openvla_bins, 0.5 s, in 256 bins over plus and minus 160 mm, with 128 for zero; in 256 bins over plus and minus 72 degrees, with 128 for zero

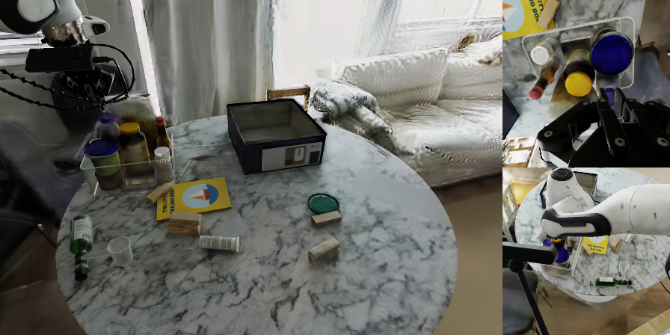R -400 -164 789, 1 71 71, -100 5 -3, 18. Camera 566, 1 -82 -57

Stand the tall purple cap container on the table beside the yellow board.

123 127 144 128 132 132 50
